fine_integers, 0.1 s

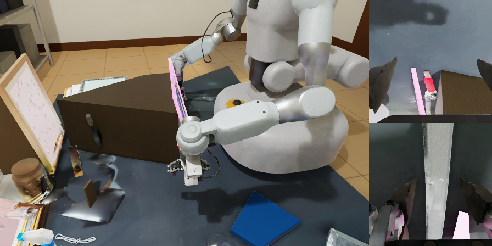R 294 -471 16, 1 13 -99, -100 9 0, 52. L 392 257 126, -5 -42 -90, 99 -12 0, 92. Camera 548 946 818, -17 -82 -54, -98 20 0
29378,-47085,1629,-20496,22496,1405,5173,39244,25717,12639,21003,18682,-4718,9220

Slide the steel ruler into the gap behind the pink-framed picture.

29331,-50803,1777,-20652,22676,996,5228,39249,25701,12637,21009,18696,-4702,9220
